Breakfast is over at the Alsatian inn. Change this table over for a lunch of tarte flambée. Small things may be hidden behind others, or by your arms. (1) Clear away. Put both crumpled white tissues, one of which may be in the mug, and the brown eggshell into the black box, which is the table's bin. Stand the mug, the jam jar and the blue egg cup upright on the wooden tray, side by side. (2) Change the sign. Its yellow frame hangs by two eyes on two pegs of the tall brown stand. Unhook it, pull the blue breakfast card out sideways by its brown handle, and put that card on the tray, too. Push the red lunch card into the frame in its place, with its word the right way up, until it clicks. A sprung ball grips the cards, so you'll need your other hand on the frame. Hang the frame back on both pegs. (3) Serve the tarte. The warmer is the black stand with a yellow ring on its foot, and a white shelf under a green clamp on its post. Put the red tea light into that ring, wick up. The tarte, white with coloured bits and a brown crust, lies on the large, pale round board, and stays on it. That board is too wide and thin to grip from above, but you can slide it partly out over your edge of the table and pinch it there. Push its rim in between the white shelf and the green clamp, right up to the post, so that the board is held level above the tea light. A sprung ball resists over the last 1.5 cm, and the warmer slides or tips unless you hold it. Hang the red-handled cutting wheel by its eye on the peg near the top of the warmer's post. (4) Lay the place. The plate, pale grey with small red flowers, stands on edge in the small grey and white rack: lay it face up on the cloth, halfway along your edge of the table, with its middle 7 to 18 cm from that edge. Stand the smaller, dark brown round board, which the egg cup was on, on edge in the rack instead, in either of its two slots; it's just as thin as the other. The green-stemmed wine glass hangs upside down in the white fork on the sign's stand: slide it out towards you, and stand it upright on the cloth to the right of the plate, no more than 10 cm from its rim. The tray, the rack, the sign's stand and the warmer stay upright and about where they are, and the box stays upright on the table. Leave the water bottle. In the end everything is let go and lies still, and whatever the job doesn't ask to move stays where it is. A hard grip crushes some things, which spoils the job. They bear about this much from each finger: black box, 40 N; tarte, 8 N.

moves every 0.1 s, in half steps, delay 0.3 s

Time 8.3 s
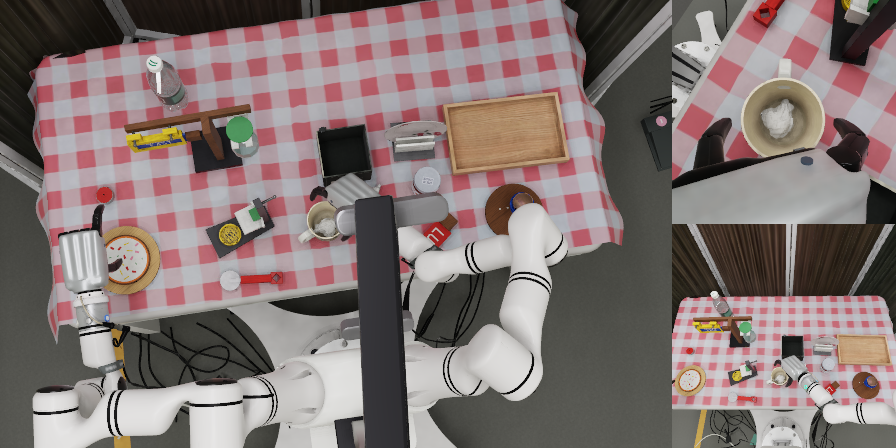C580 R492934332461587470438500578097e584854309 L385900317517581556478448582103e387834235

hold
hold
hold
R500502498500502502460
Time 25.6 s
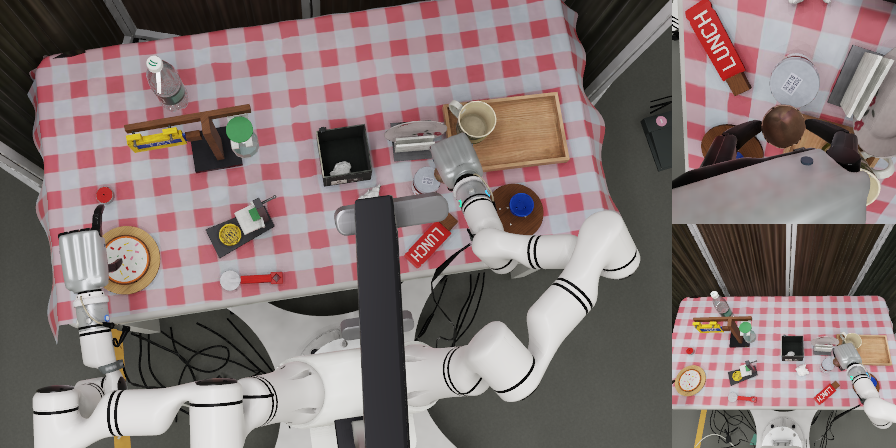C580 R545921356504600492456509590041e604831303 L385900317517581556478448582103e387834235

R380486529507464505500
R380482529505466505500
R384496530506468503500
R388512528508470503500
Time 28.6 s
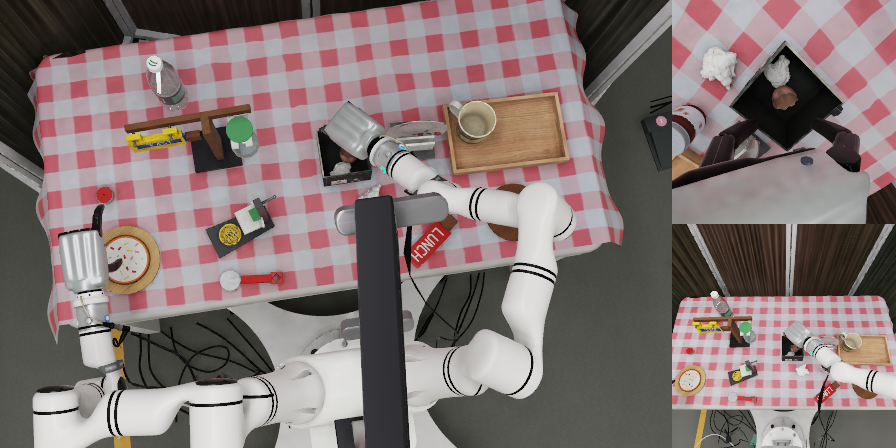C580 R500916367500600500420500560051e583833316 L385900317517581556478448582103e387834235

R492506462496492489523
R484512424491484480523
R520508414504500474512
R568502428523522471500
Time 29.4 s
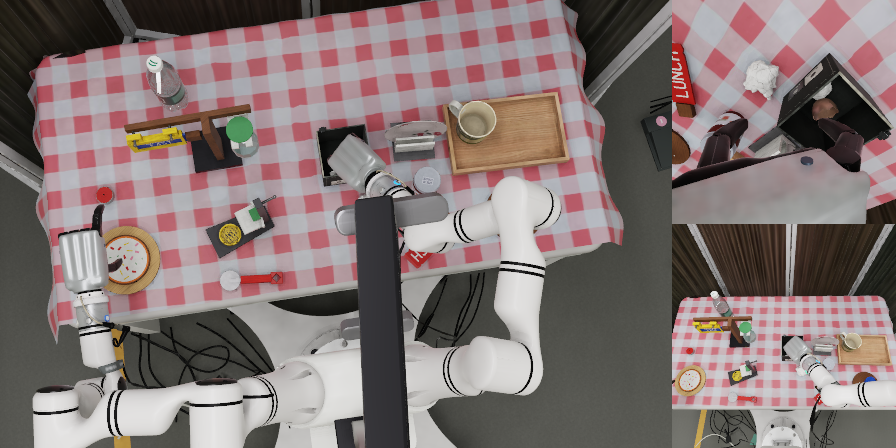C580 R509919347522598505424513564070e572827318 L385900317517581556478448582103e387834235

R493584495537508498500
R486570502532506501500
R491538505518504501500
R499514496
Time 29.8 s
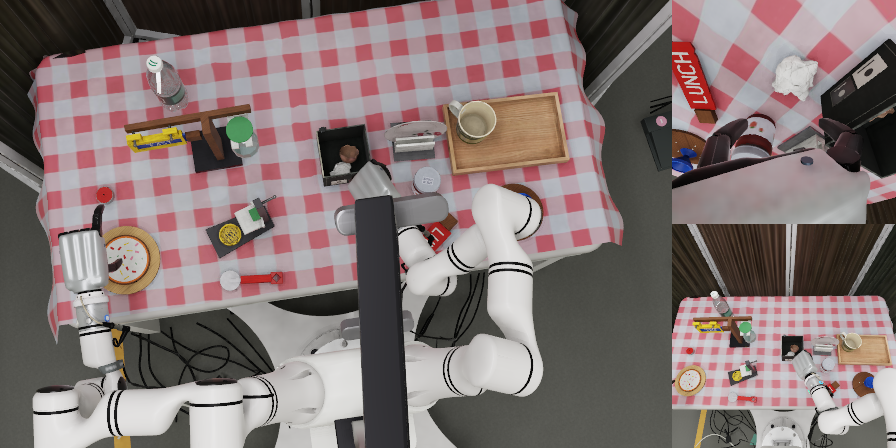C580 R516933343529593521429506570070e567843316 L385900317517581556478448582103e387834235

R500500502
hold
hold
hold
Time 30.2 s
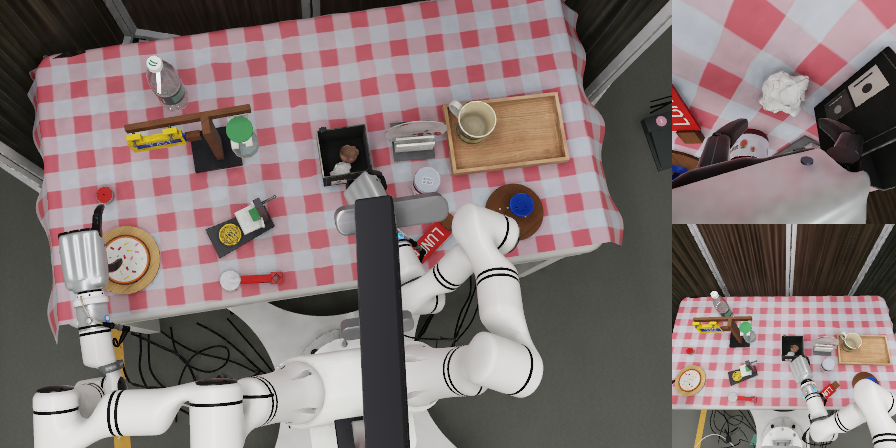C580 R515938344529591528430500572070e563855313 L385900317517581556478448582103e387834235

hold
R502516500
R502530500
R500538498
R500536498
R500532498
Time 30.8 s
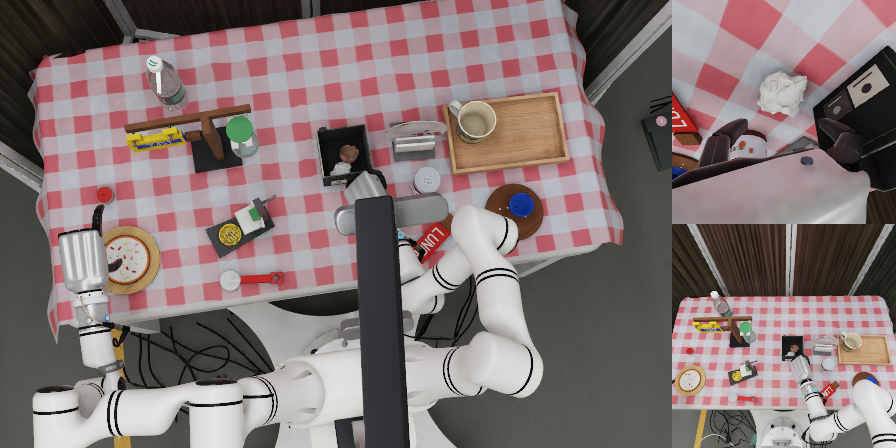C580 R515940344529591528431500572070e563856312 L385900317517581556478448582103e387834235

R500528498
R500522498
R500516498
R500508500
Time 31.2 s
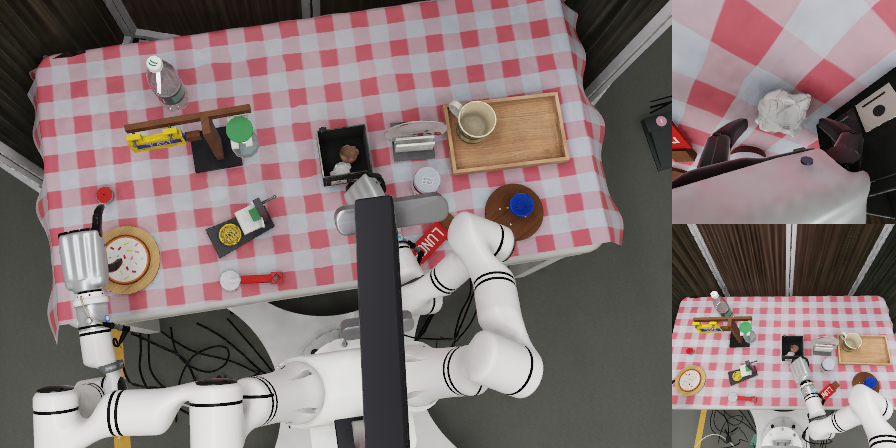C580 R515947344529591528431500572070e562861309 L385900317517581556478448582103e387834235

hold
hold
hold
R500470498
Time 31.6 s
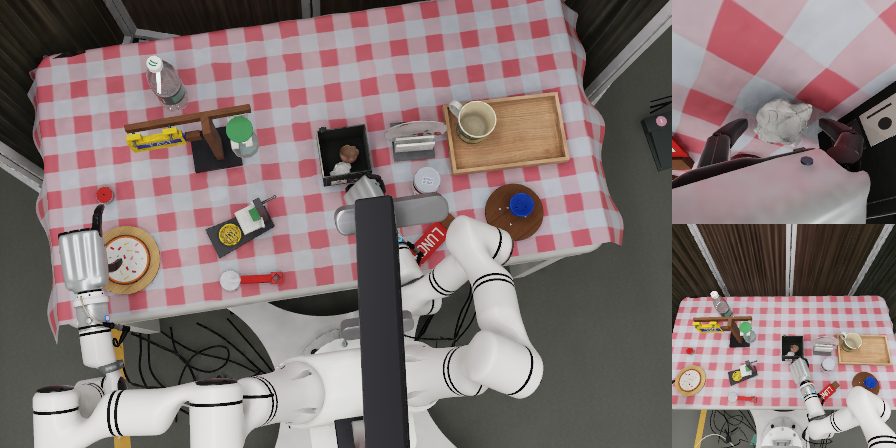C580 R515949344530591528431500572070e562862309 L385900317517581556478448582103e387834235

R500440498
R499440494490496515500
R499460482475494528500
R506482479469494527500
R505494481472492526500
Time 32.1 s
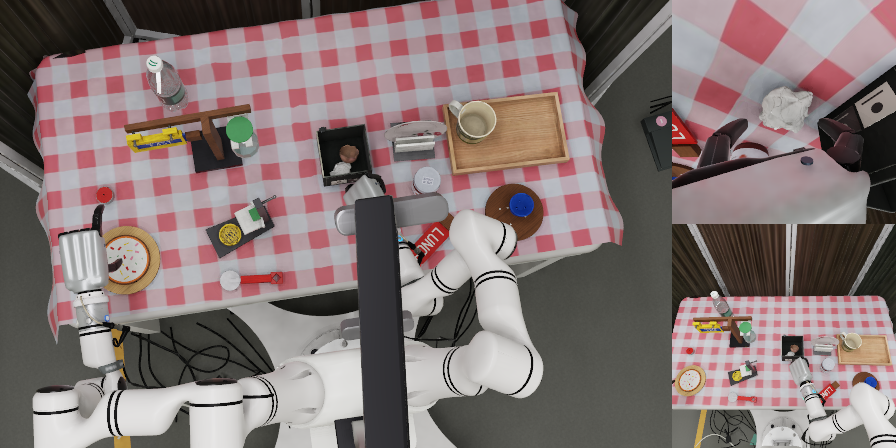C580 R514941342524594525429499571070e565857311 L385900317517581556478448582103e387834235

R505498483476492520500
R507498483481494515500
R505498493491498509500
R506500499
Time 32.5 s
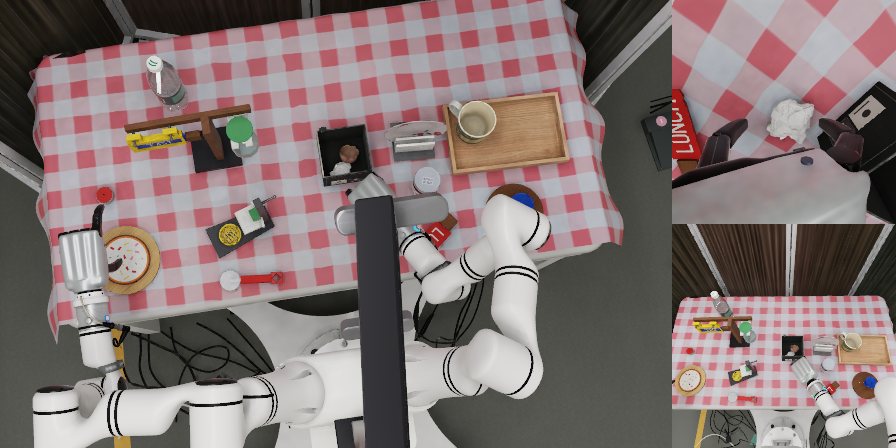C580 R513939338505600507427499568070e575848314 L385900317517581556478448582103e387834235

hold
hold
hold
hold
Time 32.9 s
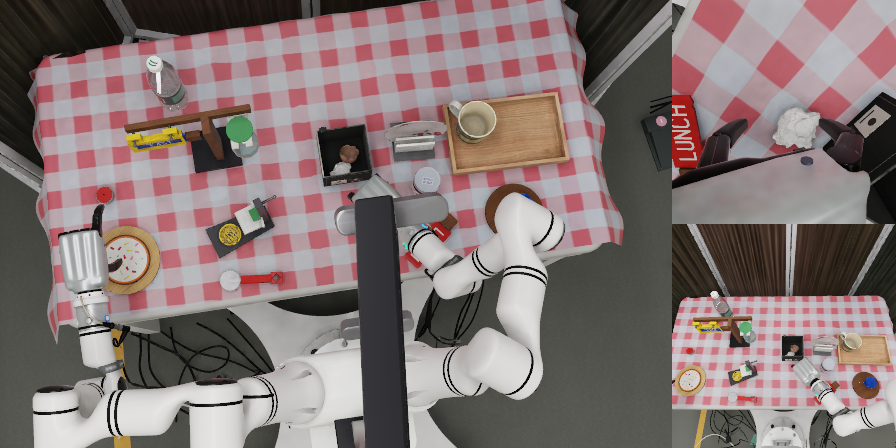C580 R514939336500600500425500567070e579847314 L385900317517581556478448582103e387834235

R503498509512502486500
R503496517525506474500
R493496517528508474500
R494498521528506474500
R496498524524506478500
R494498523521506483500
R494500513511502492500
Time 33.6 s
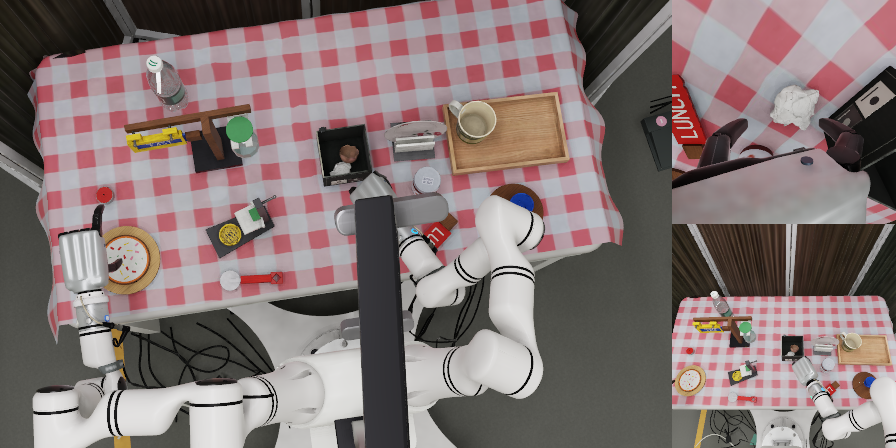C580 R516938340519597518428501570070e571851314 L385900317517581556478448582103e387834235

R494500501
hold
hold
hold
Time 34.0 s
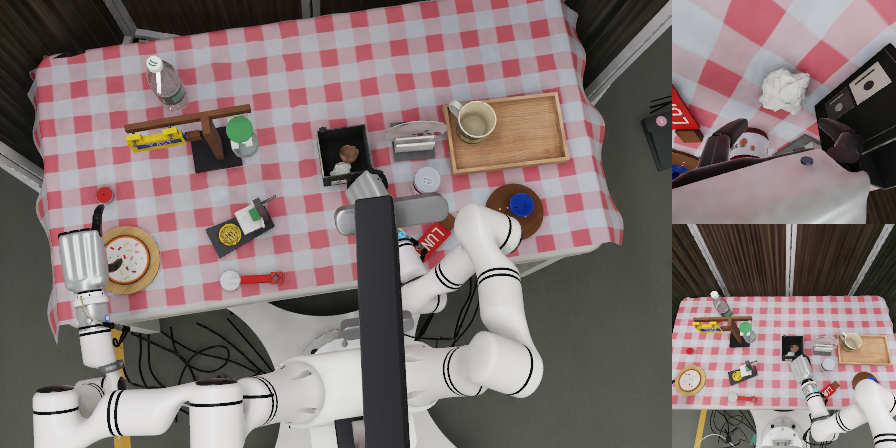C580 R516938344529591528430500572070e564856312 L385900317517581556478448582103e387834235

R498516500
R498530500
R501538496
R501538496
R500534498
R498528498
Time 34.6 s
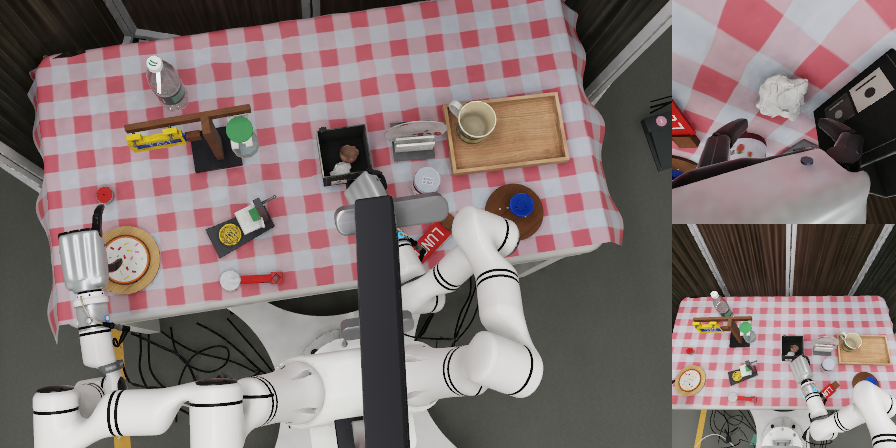C580 R516942344529591529430500571070e563858311 L385900317517581556478448582103e387834235

R498522498
R500518498
R500510498
R500504498
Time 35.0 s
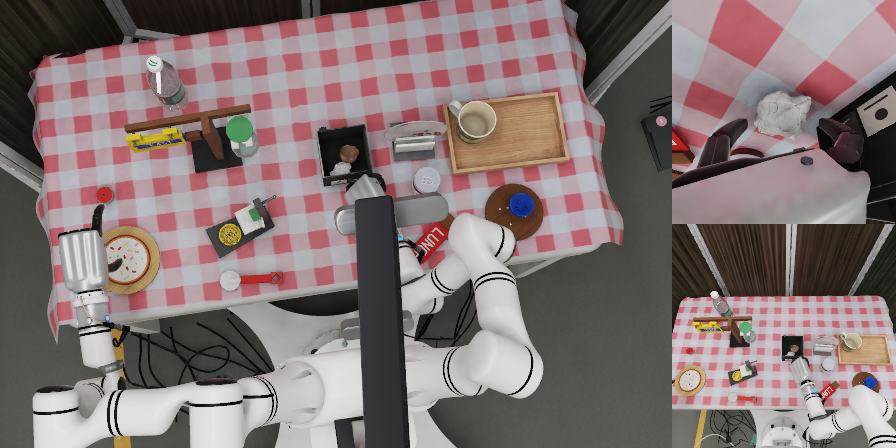C580 R515948344529591529430500571070e562862309 L385900317517581556478448582103e387834235

hold
hold
R500470498
R500440498
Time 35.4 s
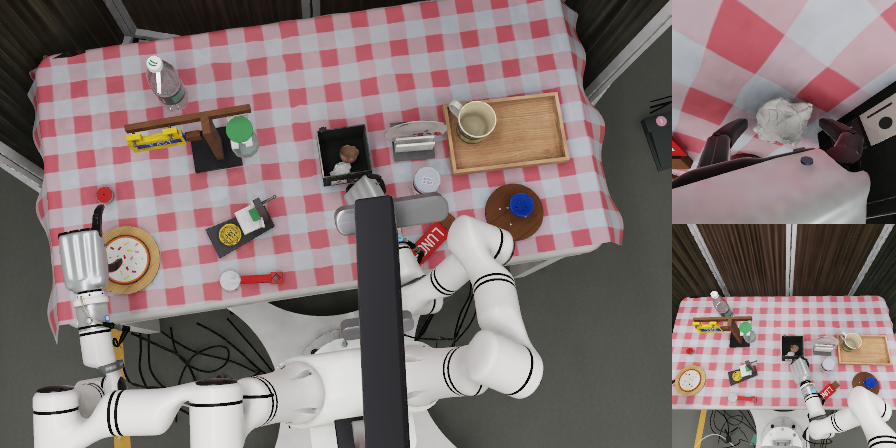C580 R515949344529591529430500571070e563861309 L385900317517581556478448582103e387834235

R497440493488500514500
R497460481473496526500
R502480478471492528500
R505494481472494526500
R505500481476494520500
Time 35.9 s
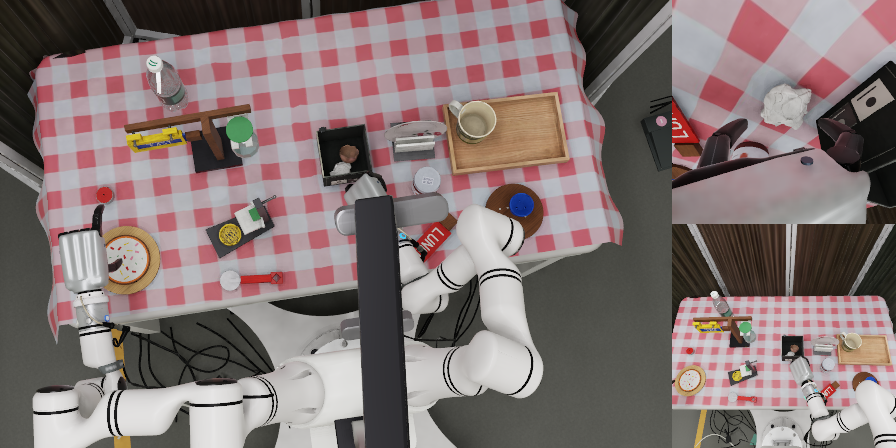C580 R514941341522595522429500571070e566855312 L385900317517581556478448582103e387834235

R505496485481494517500
R504498490491496509500
R506500501
hold
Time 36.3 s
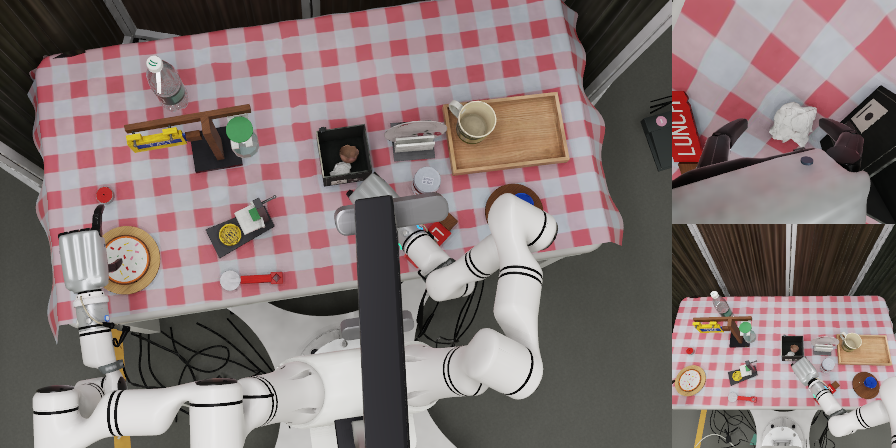C580 R513939337502600503426500567070e577847314 L385900317517581556478448582103e387834235

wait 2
R505498509512504488500
R506496515524508476500
R493496515526508476500
R493498521528506474500
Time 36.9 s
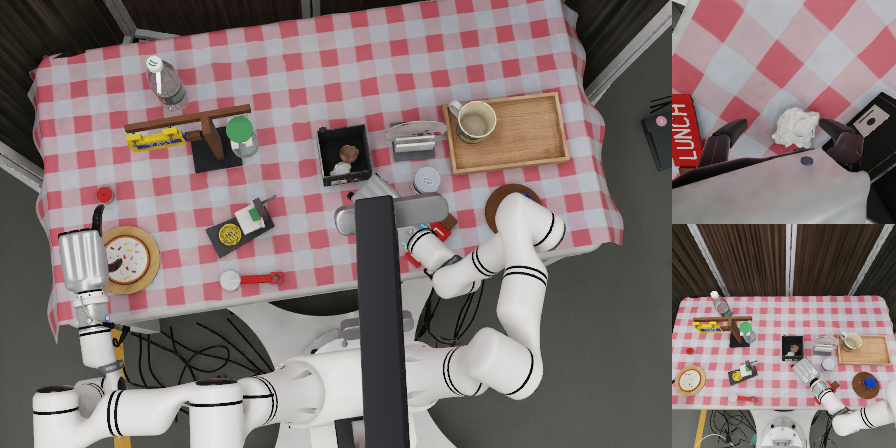C580 R515939337503600503426500567070e579847314 L385900317517581556478448582103e387834235

R498498526526506478500
R494498521521506483500
R496498512512504490500
R494500501
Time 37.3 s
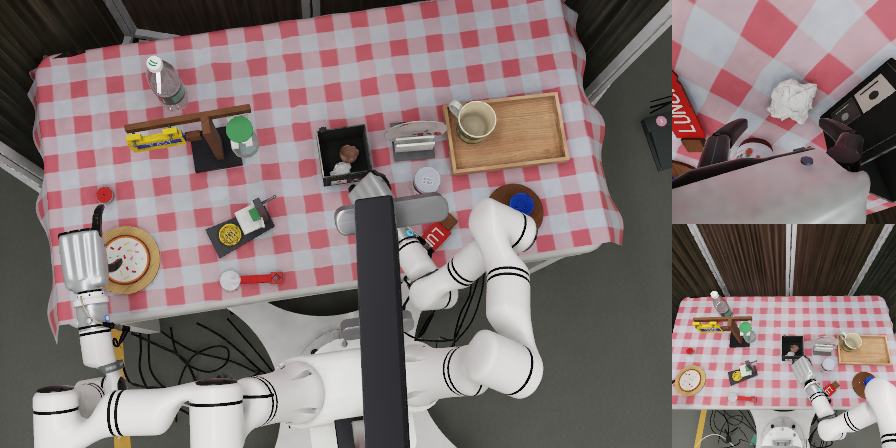C580 R516938342523595522429501570070e569853313 L385900317517581556478448582103e387834235

hold
hold
hold
hold
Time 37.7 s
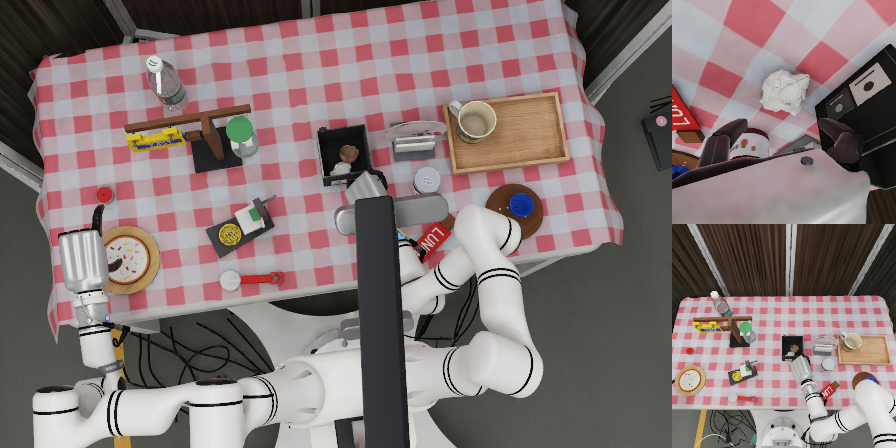C580 R516938344530591528431500572070e564856312 L385900317517581556478448582103e387834235

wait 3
R500514500
R500528500
R500538498
R500538498
R501534496
R501528496
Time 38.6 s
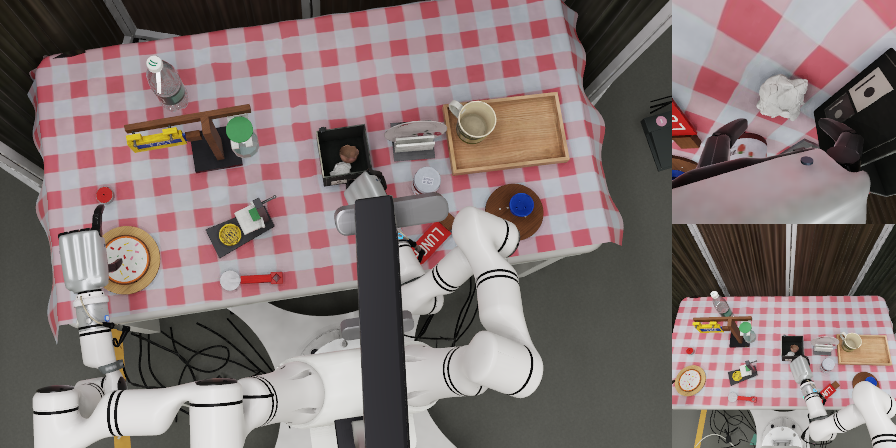C580 R515942344530591529431500572070e563859311 L385900317517581556478448582103e387834235

R502522498
R502518498
R502510498
R500504498
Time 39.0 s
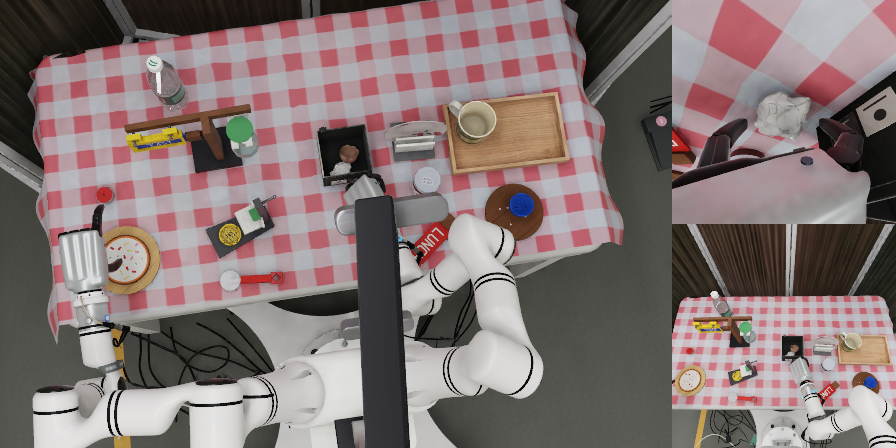C580 R515948344530591529431500572070e562862309 L385900317517581556478448582103e387834235

hold
hold
R500504498500498502460
R500504498500498502460
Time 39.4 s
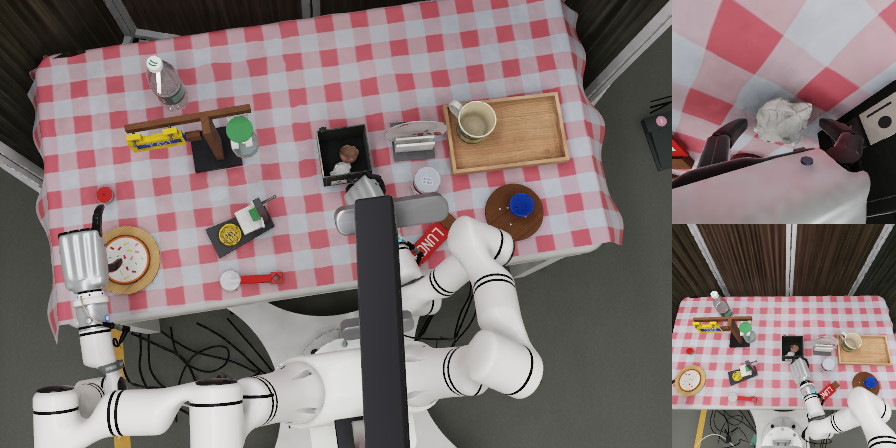C580 R515949344530591529431500572070e562863308 L385900317517581556478448582103e387834235

R502504498498500500476
R502502500500500500492
R500500500500500500492
R500500500500500500492
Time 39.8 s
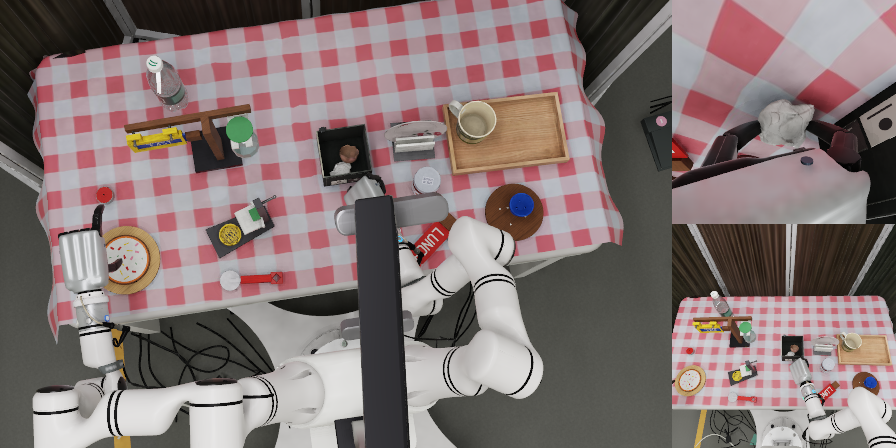C580 R515949344529591528430500572037e562863308 L385900317517581556478448582103e387834235

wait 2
R500466500
R500430500
R506398503490498500490
R512386498478496498490
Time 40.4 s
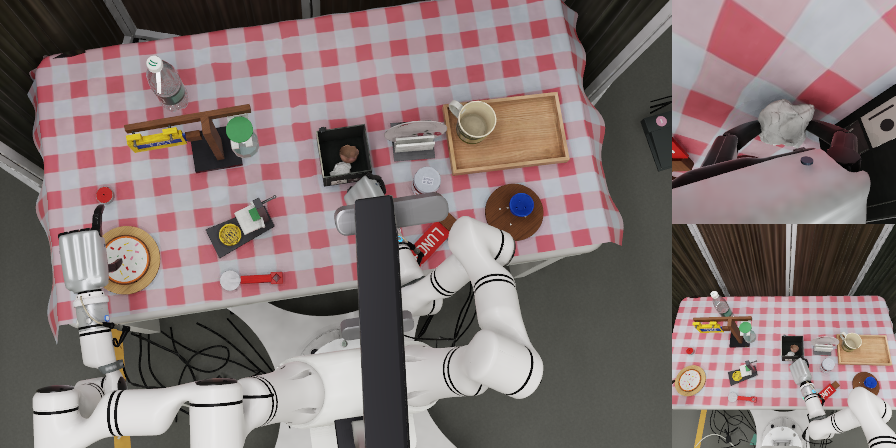C580 R515948343529592528430501572037e564859310 L385900317517581556478448582103e387834235

R493396531477496506490
R470414558477494515490
R452456583478490523490
R442492596479486531490
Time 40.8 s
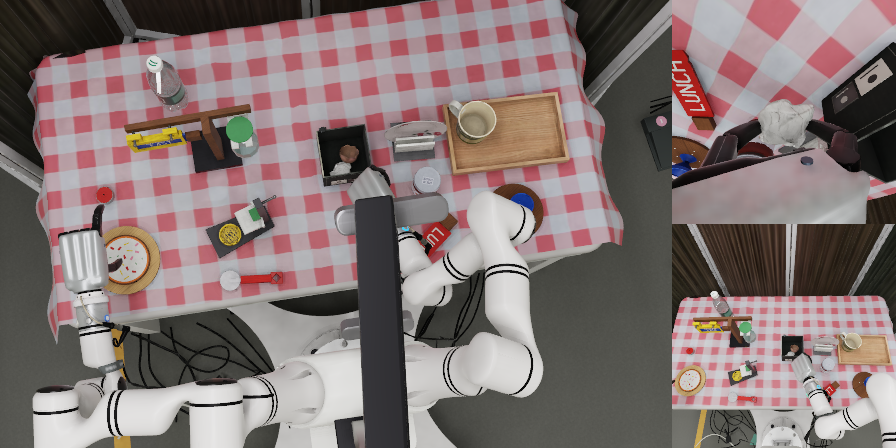C580 R516930343529594518429508570037e569844316 L385900317517581556478448582103e387834235

R449496587485486530490
R455484576490490525490
R471522542494494513490
R492566513
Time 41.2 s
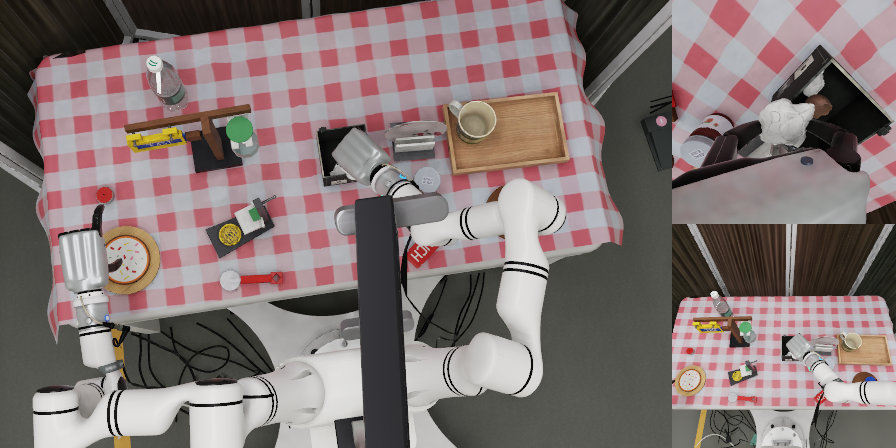C580 R505922359509600504422505563037e577831317 L385900317517581556478448582103e387834235

R500574490
R497556493
R498528500
R498510498
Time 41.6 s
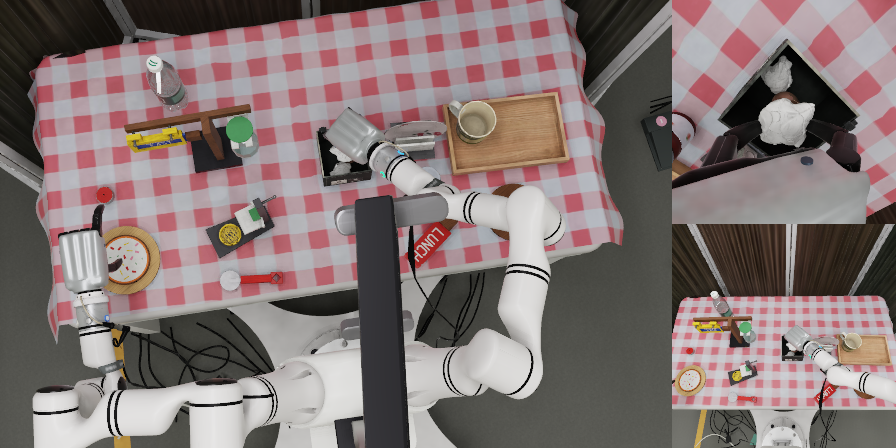C580 R501929367501600501420500560037e580841315 L385900317517581556478448582103e387834235

hold
hold
R500500502500500502523
R500500502500500502523
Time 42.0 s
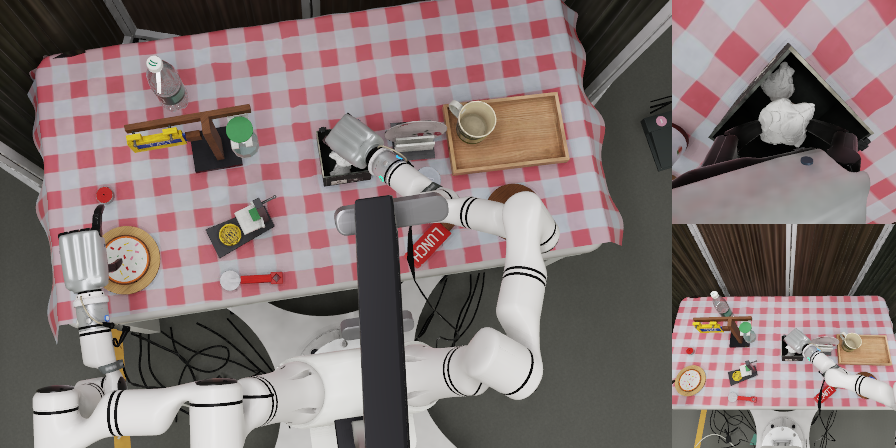C580 R500934366501600500420500560037e580848313 L385900317517581556478448582103e387834235

R502486500500502500512
R500470500
R499446504
R501434504
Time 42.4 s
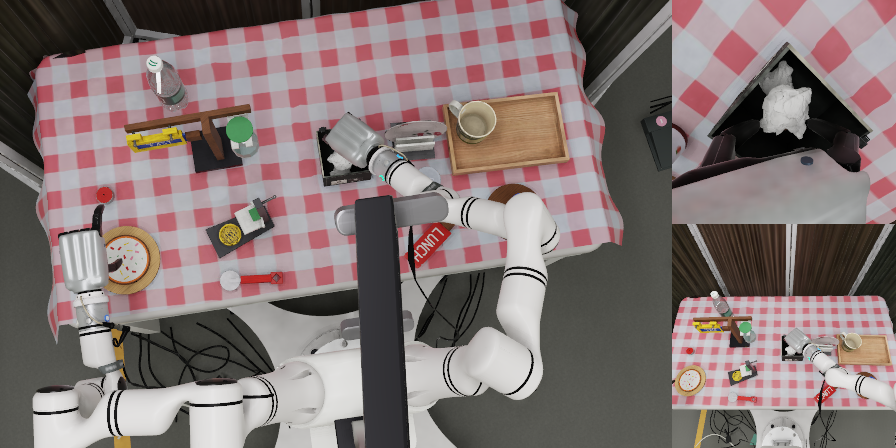C580 R500933366500600500420500560047e580847313 L385900317517581556478448582103e387834235

R499430504
R501432504
R501458504
R499484504
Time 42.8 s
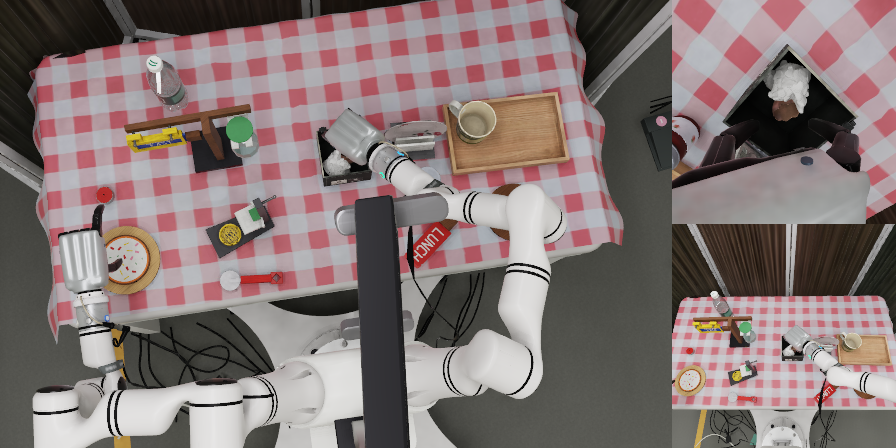C580 R500923366500600499420500561048e580837316 L385900317517581556478448582103e387834235

hold
hold
hold
hold
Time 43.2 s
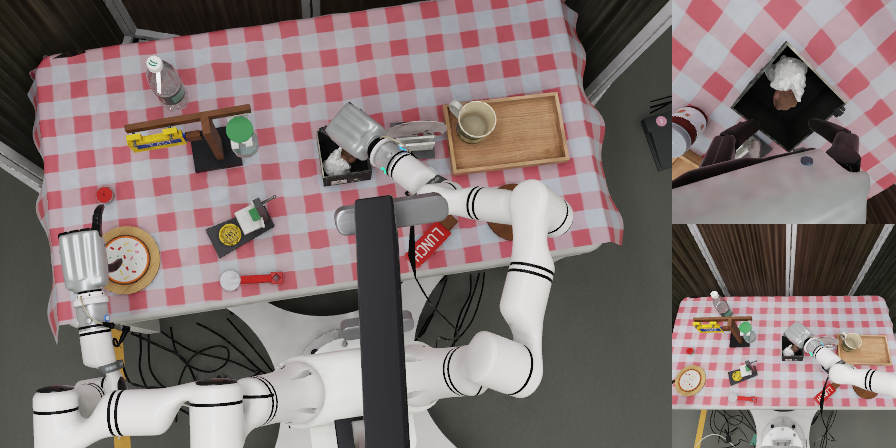C580 R500917366500600500421500561048e580830317 L385900317517581556478448582103e387834235

hold
hold
hold
hold
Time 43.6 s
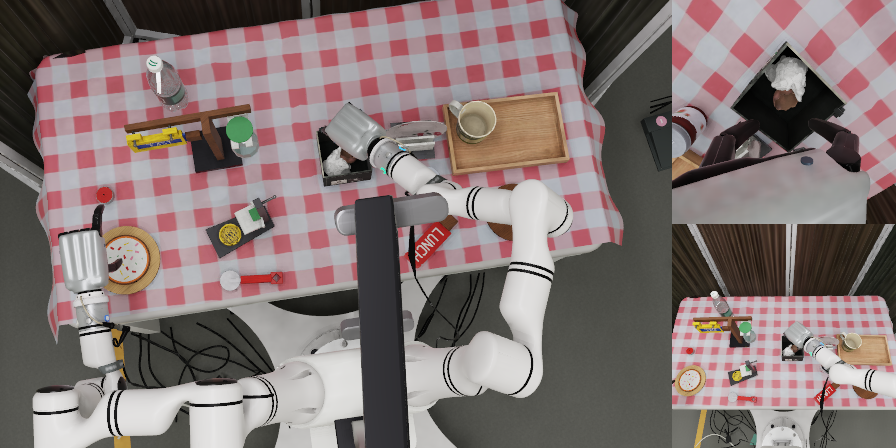C580 R500917366500600500420500560048e580830317 L385900317517581556478448582103e387834235

hold
hold
hold
hold
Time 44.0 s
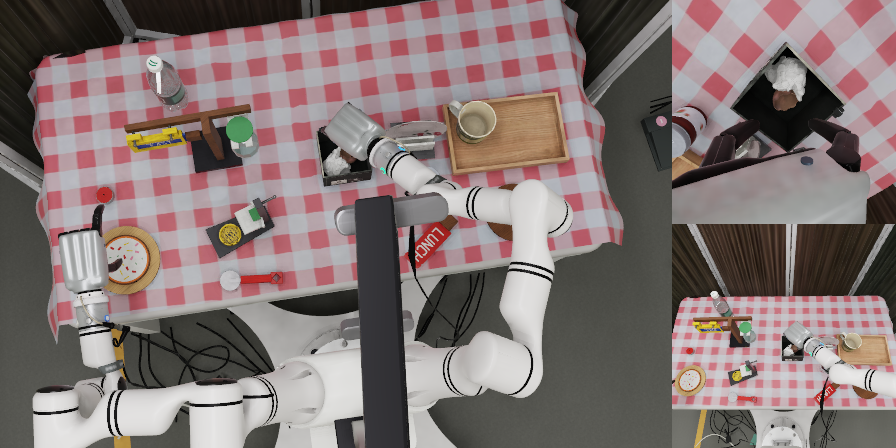C580 R500917366500600500420500560048e580830317 L385900317517581556478448582103e387834235

hold
hold
hold
hold
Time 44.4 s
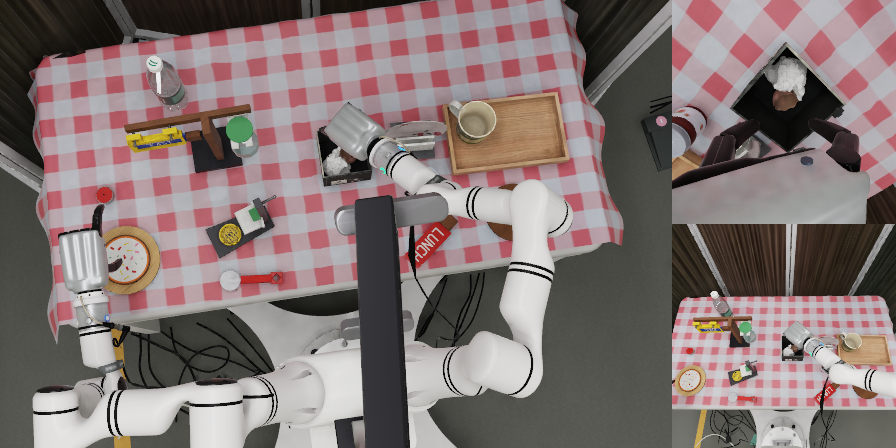C580 R500917366500600500420500560048e580830317 L385900317517581556478448582103e387834235

hold
hold
hold
hold
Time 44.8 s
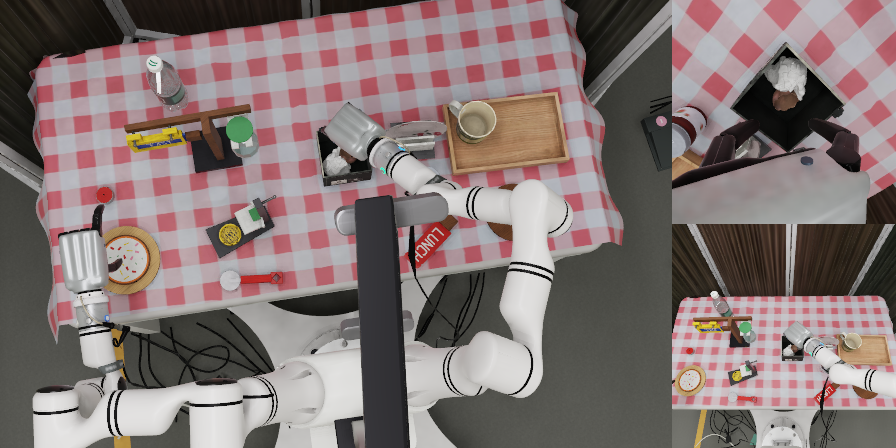C580 R500917366500600500420500560048e580830317 L385900317517581556478448582103e387834235

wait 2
R532508489500506500533
R562516480502514500533
R592526472502524500516
R602528468502528502505
R609530467500530500500
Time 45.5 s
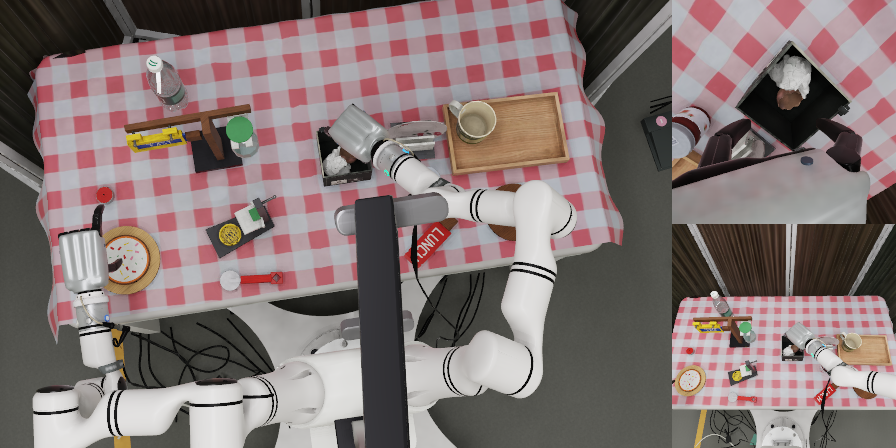C580 R506918364500600501423499564075e584831315 L385900317517581556478448582103e387834235

R608530469498532500500
R596522471498528500500
R588516472498526500500
R571510477498520500500
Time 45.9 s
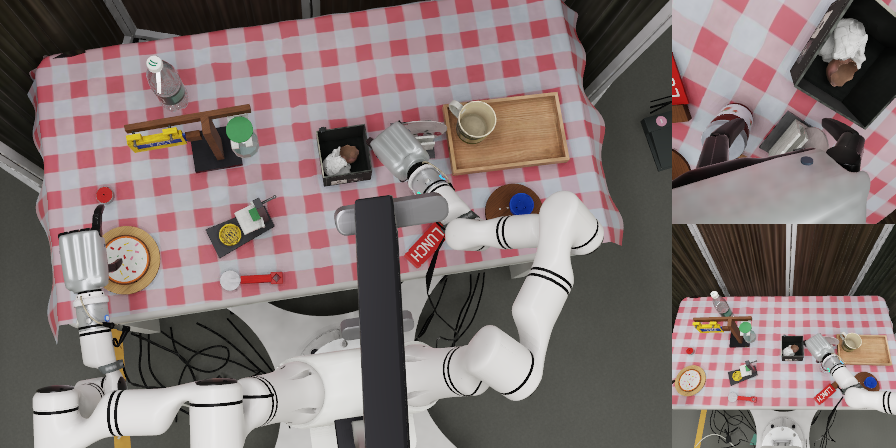C580 R527924358499600501438498579076e595834310 L385900317517581556478448582103e387834235

R558508479498518498500
R530502489500510498500
R509502495
hold
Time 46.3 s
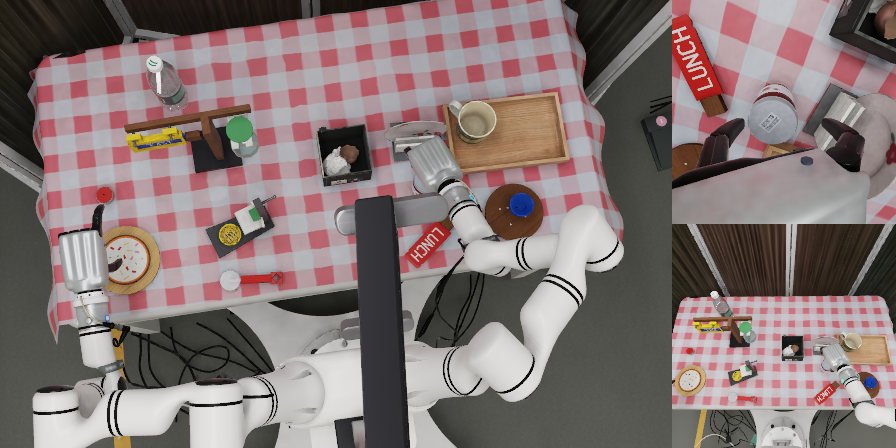C580 R543926353500600500452500587076e602837305 L385900317517581556478448582103e387834235

hold
R500520498
R501538496
R499546492
R499540494
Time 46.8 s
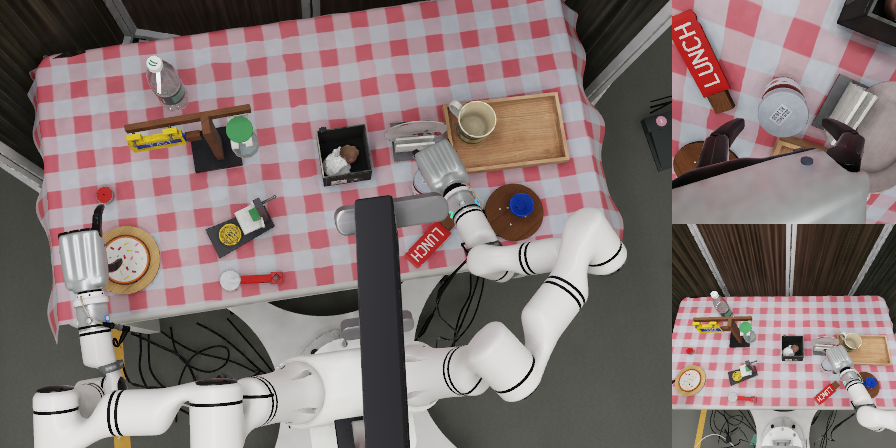C580 R544926353500600501453499588076e603838304 L385900317517581556478448582103e387834235

R498532498
R498526498
R496514497
R499506496
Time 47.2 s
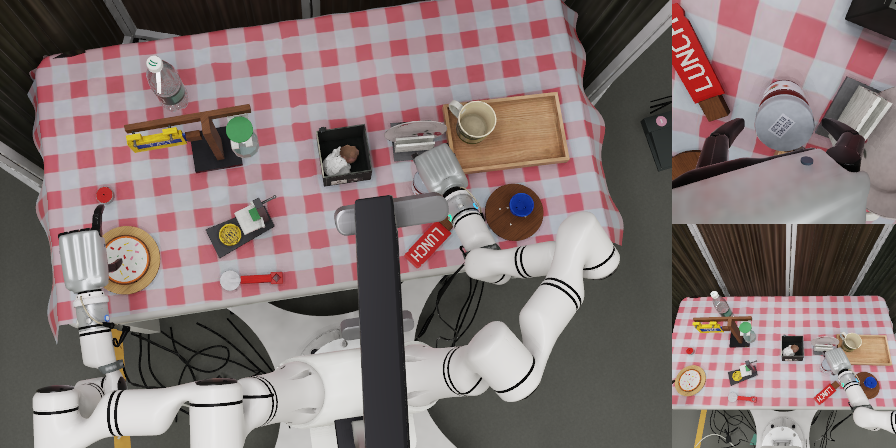C580 R544935353500600501453499588076e602844303 L385900317517581556478448582103e387834235

hold
hold
hold
hold
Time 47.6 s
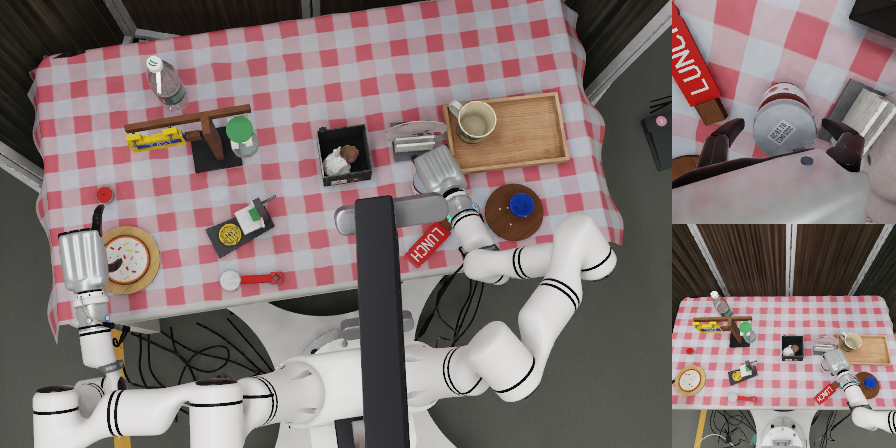C580 R544936353500600501453500588076e602845303 L385900317517581556478448582103e387834235

hold
R498502498498500500460
R496502497498500500460
R496500499500500500460
R498500500500498500460
R498500500500498500460
R500500500500500500460
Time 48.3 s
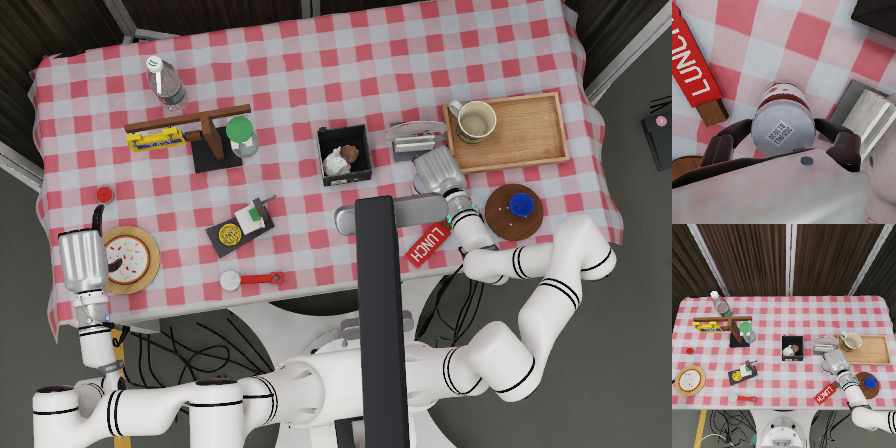C580 R544936352500600500453500588057e602845303 L385900317517581556478448582103e387834235

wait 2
R502466502
R502434502
R510402516501498494490
R519390523500498490490
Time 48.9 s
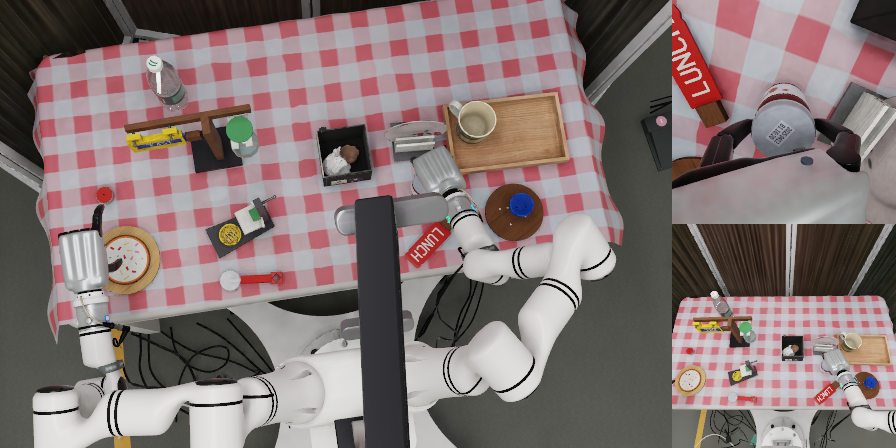C580 R544936352500600499453501588057e602843303 L385900317517581556478448582103e387834235

R541402545501510492490
R561422563503522496490
R577442573504530499490
R579452578508532501490
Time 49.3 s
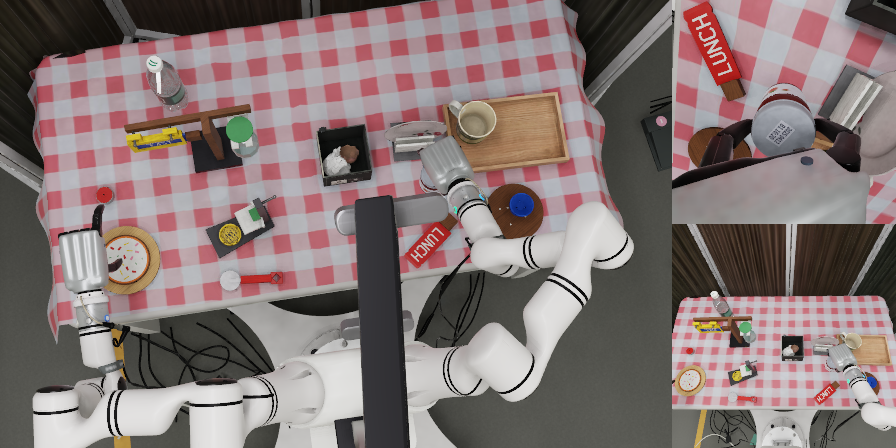C580 R548917355505600496455506589057e603825305 L385900317517581556478448582103e387834235

R583464578508534499490
R583474578506534499490
R583488578504532499490
R585500577503530496490
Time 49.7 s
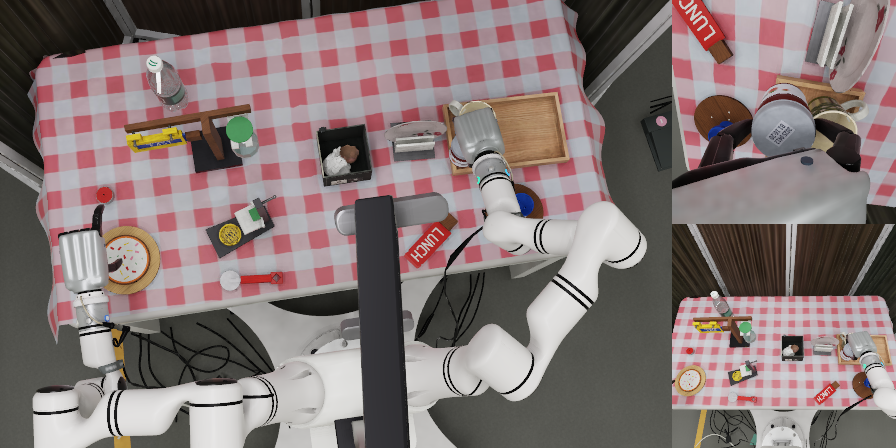C580 R565909369504600497477504597057e603815304 L385900317517581556478448582103e387834235

R582522570503536496490
R577538565504540499490
R551554547506546503490
R529564531507550507490
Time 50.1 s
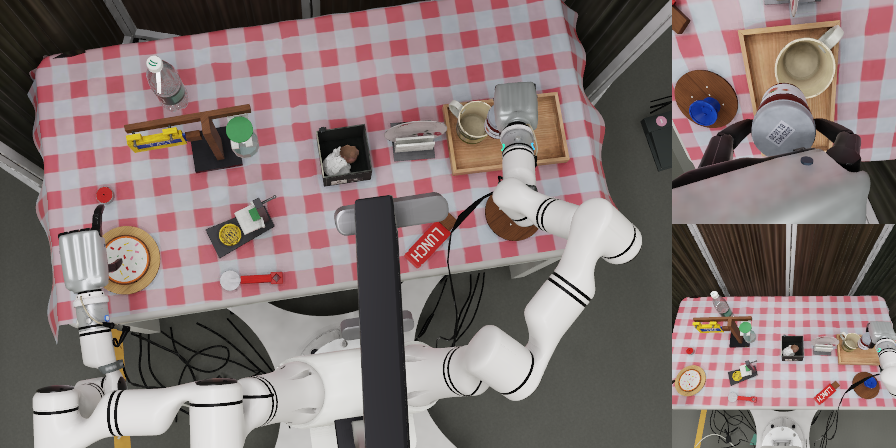C580 R581909382505600497499503600057e600815306 L385900317517581556478448582103e387834235

R503574517505534507490
R496574510503520505490
R497558504502510500490
R500546502
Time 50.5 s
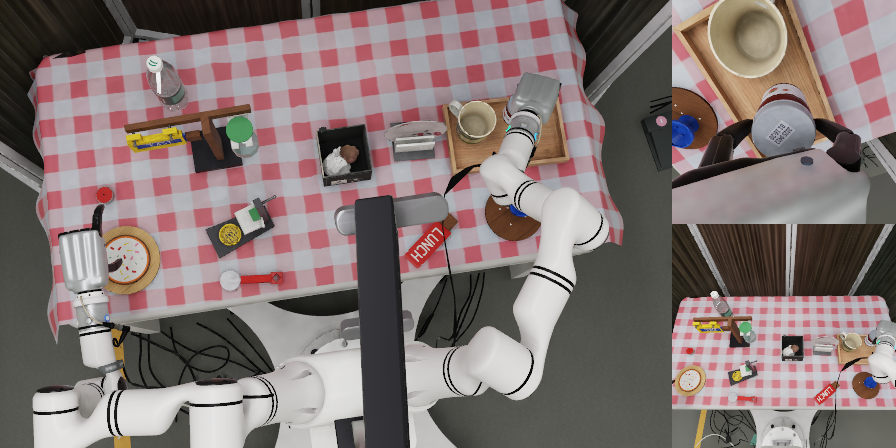C580 R591921390501600499531501595057e592828312 L385900317517581556478448582103e387834235

R502526502
R502514502
R503502505
R504498503
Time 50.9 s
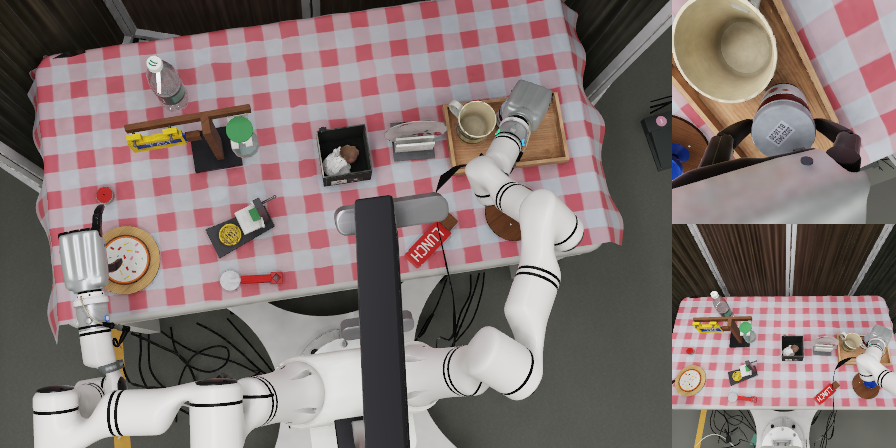C580 R590933390500600499537501593057e586840313 L385900317517581556478448582103e387834235

R504498503
R504498503
R504496503
R504496503
